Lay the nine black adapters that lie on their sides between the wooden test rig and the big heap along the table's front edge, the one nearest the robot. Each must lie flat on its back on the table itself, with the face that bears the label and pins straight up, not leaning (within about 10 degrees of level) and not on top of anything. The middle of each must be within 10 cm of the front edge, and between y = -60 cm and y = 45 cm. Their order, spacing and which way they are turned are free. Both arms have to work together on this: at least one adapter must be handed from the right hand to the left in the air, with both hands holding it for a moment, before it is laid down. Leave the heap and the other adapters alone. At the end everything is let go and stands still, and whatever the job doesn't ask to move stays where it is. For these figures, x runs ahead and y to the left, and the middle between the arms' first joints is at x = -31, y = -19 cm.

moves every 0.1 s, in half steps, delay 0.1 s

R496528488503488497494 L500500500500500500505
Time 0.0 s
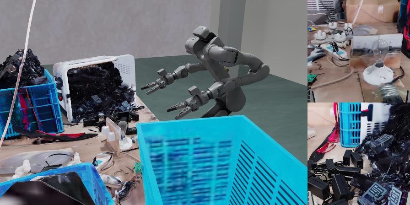C520 R482668759413537466464503593118e638619801 L526666640412535467465500594116e680612696

R493556476505474491494 L500500500500500500505
R492542480502480494500 L500500500500500500505
R490540480504480495500 L500500500500500500505
R492556476505476493500 L500500500500500500505
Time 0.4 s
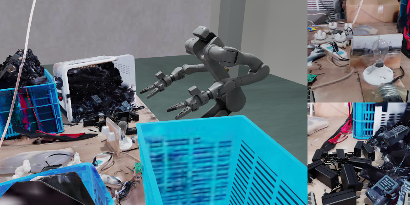C520 R481677756421542455451502587113e632627806 L526666640412535467465500594116e680612696

R492550476505478493500 L500500500500500500505
R490542480504480495500 L500500500500500500505
R491538482504482495500 L500500500500500500505
R492534487503484497500 L500500500500500500505
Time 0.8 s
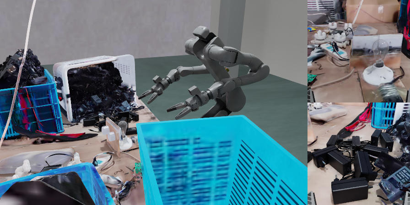C520 R480687751431547445439502579113e623635812 L526666640412535467465500594116e680612696

R493526489501488496500 L500500500500500500505
R494520492501490496500 L500500500500500500505
R496512494501494498500 L500500500500500500505
R496512494501494498500 L500500500500500500505
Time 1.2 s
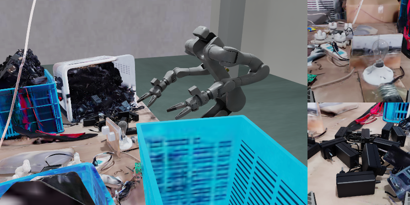C520 R480691750435549441434503575113e618639815 L526666640412535467465500594116e680612696

R498512495501494498500 L500500500500500500505
R497512497 L500500500500500500505
R497512497501496498500 L500500500500500500505
R498510495501494498500
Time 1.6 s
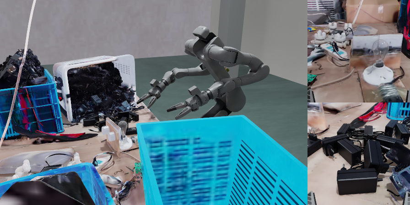C520 R479694749438550439431503573113e615640817 L526666640412535467465500594116e680612696

R498510495501494498500 L500500500500500500505
R498506499
L500500500500500500505
hold
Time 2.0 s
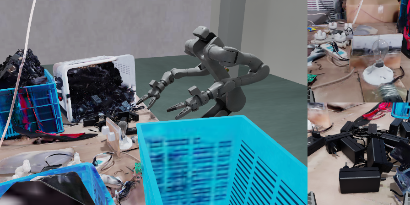C520 R479695748440550438429503571113e613641818 L526666640412535467465500594116e680612696

hold
R494502494506500496488 L489502513506504500467
R487504489510498491488 L481504525515508501467
R483498481512496491494 L476500526515510501481
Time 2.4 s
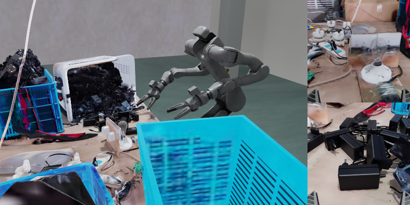C520 R479696748442554439430503571103e610643818 L525667642412536470467497594092e680614696

R483498481512496491500 L478498522513510500500
R482498479512498489500 L477496524512508502500
R480498478515498488500 L478496526514508503500
R478494478514496490500 L478498526515510501500e492528476
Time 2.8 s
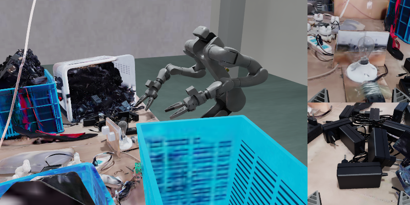C520 R476698746448564444429503570100e597649820 L522668647410539479472488595081e678619694

R478494479513496492500 L477498524513508500500e488530473
R481494483511498493500 L476496526512508502500
R483492488508498494500 L478496522512508502500
R487492489 L479498524513510500500
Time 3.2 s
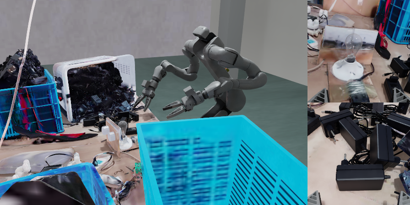C520 R473698743454573449428502569100e580656818 L518668651409540488478479595081e675625690

R491496490503498499500 L479498524513510500500
R496500492503500497500 L476496526514510503500
R496502494503500497500 L476498526514508503500
R490502503505500498500e443474548 L479502524513508500500e478532473
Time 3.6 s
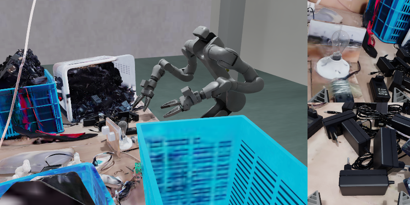C520 R473697740456574449427503568100e572656819 L514668656409541497484470594081e671632687

R487500506507500498500e442474543 L479500524513508500500e477532469
R480498508508500501500 L480502521513508500500
R484498503506500500500 L480504521513508500500
R491502497506500496500 L477502524513510500500
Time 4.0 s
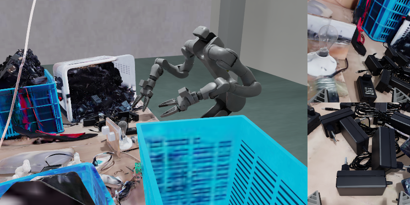C520 R471697740458577452427503568100e562652825 L510668661409541506489461592081e666638683

R489504496508500494500 L479500524515510501500
R478504497510500495500 L479500524515508501500
R475506493513498494500 L479500524515508501500e477520469
R471506492513498492500e406462503 L479500522515508501500e480516461
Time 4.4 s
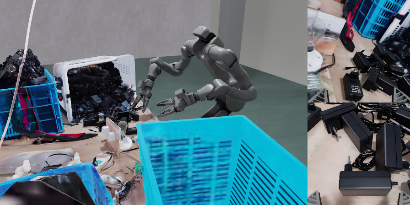C520 R471699738464582455426504567100e550648827 L506669666409539516495452588081e660644679

R463500496515500495500e408462497 L481506519511508500500
R458514494509502499500 L480504521511510500500
R458530485504500501500 L479502522513510500500
R480532485e481484506 L480500521513508500500e481510464
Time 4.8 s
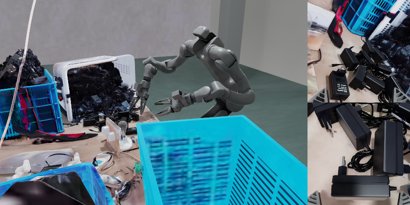C520 R467703736468587462426502567100e536643826 L502670671411538525500445583081e655648673

R489518488e485474520 L479498524515508501500e485504459
R487506502501502503460 L480504521513508500500
R493502502501502503460 L480502521512508502500
R497502501502500501460e486470523 L479500522513510500500
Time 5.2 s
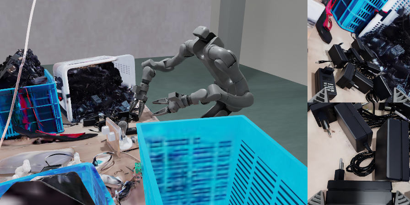C520 R465707735468587462426502567089e533640828 L498670676412534534505436577081e651650666

R501502498500500500460e482460528 L481500525513510500500e482500455
R500500500500500500460 L500500500500500500500
R500500500500500500490 L500500500500500500500
R509506493 L499498510
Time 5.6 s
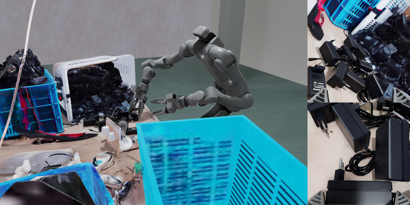C520 R465707735468587462426502567090e532636831 L496670678413532538507433574081e649650662

R507504492 L495498507
R504502495 L501498504
R503502497e509520486 L501498504e494508511
R503502497e509520486 Le494508511
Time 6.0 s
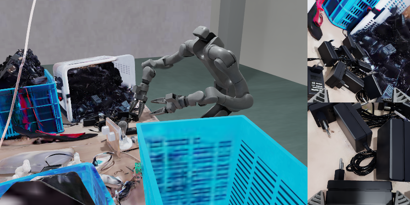C520 R465706734468587461426503567090e532637830 L496670679414532539508432573081e648651662

R505506498
R502504501
R499504502
R499504504
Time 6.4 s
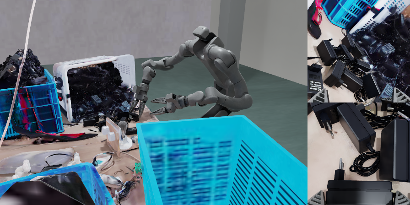C520 R466707733469587461425503567090e532638829 L496669679414532539508432573081e647651663

R499504504
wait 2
R507474505 L493502508504504499500
R516444508 L486502516511506500500
R516446508e479452529 L485502518511506500500e491494465
R514448503501496504490e480438540 L486500521510506501500e496488456
R511434500499496508490 L487506514511506500500
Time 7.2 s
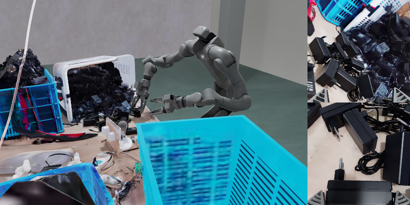C520 R470697734469587461425503566090e531633833 L493670682415529544511428569081e644652659

R510448497498496506490 L490504511509506499500
R509466480490490509490 L486500516510506501500
R514468460483482511490e533494522 L485500524513508500500e485494465
R528480450481476510490e543502522 L482502521513508500500e480492459
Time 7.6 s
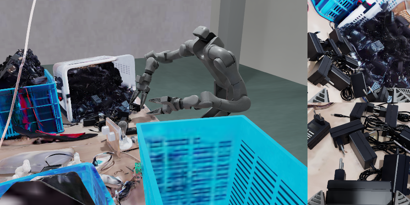C520 R469686731465582454421501562090e531627837 L491670686417526550514424563081e641652655

R525482447481476512490 L480506514513508500500
R530486445479476512490 L479500518515508501500
R526482443478476514490 L478498520515506501500
R527484446479476512490 L483498517513506500500e477498475
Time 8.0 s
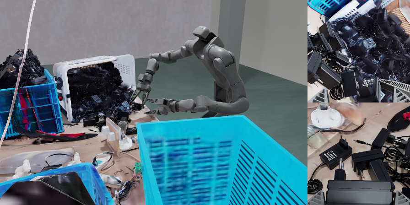C520 R471680719466568436411498545089e540629841 L487671690420521557517418555081e636652649

R524482451481478510490e539514505 L487498512509506499500e482494473
R514488467487484508490e526518498 L490500505504504499500
R508488471487490506490 L494500506504502499500
R509490475488490504490 L495500507506502500500
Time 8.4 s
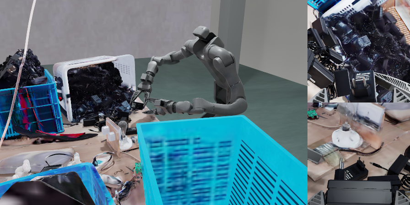C520 R474676711470558425406496534089e546630843 L485671692422519560519416551081e633652646

R510492478490490505490 L496498505
R507496481494492504490 L495498502
R507496486495494502490 L497498503e498492487
R500492489495496502490e506512494 L497500503e501492485
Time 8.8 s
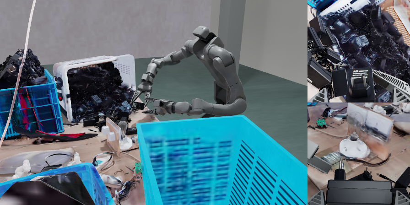C520 R475675707473554420404495529089e548631843 L484670694423517561520415549081e632652645

R501496490495496502490e506514494 L498504499503500499500
R504496489495496502490 L499504502
R503494486495496502490 L497502503504502499500
R505494487497494503490 L497498503
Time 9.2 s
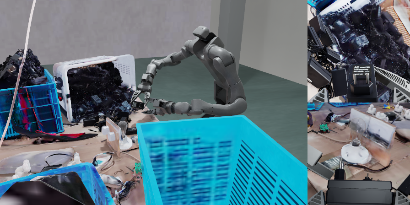C520 R475674706474551418404494527089e548632842 L484671694423517562520415549081e631651644

R501494492
R499498497
hold
hold
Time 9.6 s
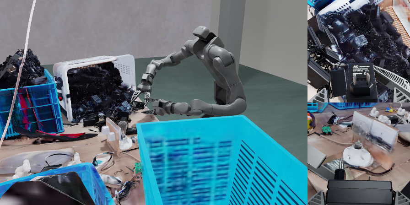C520 R475673705475550417403493525089e548632842 L484671694423517562520414548081e631651644

hold
hold
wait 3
L476504519
L454508539503502499500
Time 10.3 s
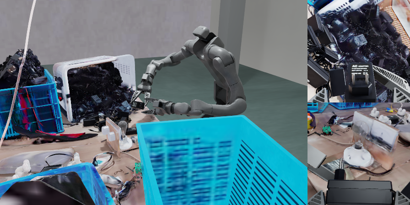C520 R475674705475550417403493525089e548632842 L483671695424516563520414547081e630652644

L460506528
L459506520
L454512528
L465508522
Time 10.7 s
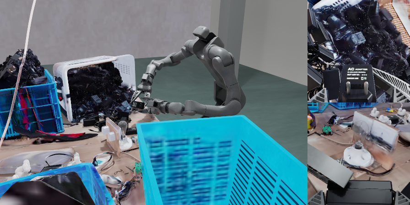C520 R475674705475550417403493525089e548632842 L475673704425516564520413545081e622655645

L476504507
L487504500498498499460
L494504498498500499460
L500498500500500500460
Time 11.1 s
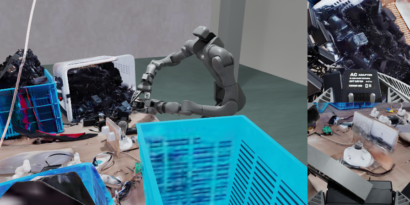C520 R475673705475550417403493525089e548632842 L472674705424517563519413546066e618656646

L500500500500500500460
L500500500500500500460
L500498500500500500460
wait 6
R500500500500500500516
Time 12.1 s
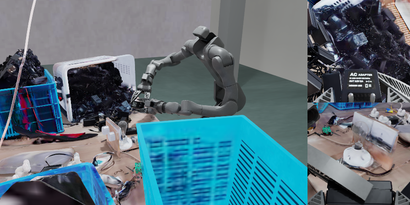C520 R475673705475550417403493525089e548632842 L472674705424517563519413546065e618656647

R500500500500500500516
R500500500500500500515
hold
hold
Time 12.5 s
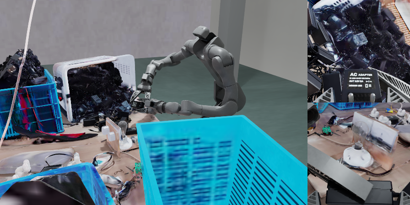C520 R475673705475550417403493525102e548632842 L472674705424517563519413546065e618657647

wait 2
R508486526
R514472551498502499500
R525488543
R518506546500508487500 L525496483497500501490
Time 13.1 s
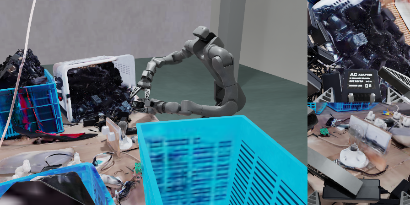C520 R475669711474549417404491526102e553630845 L472674705424516563519413546065e619656646

R498500561500514487500 L550492467
R499506544501510490500 L543500479498500499490
R490520541501514485460 L531512513488500498490
R471524551500522483460 L525512536478498501490
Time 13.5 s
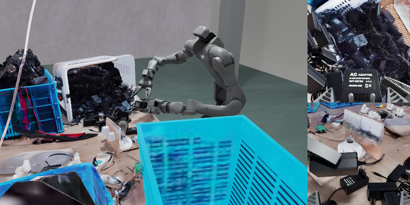C520 R476670721472552419406500533085e561630846 L478672701424518562520415549065e625654646

R472520543500520487474 L519512530482496502490
R473520541502518488500 L510514539480496502490
R466522549502522484500 L504522556472494501490
R467518546501520485500e506518489 L502512554478494503490
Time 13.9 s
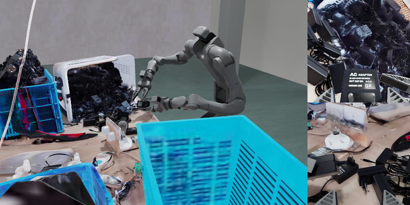C520 R471675729467556424411509544058e563631846 L481675709422527557519424562065e629655649

R465516547500520487500 L501510551478494503490
R461516552501524485500 L500518559471492503490
R465514545502520488500 L500510553477494505490
R466514543501518490500 L500510549478494503490
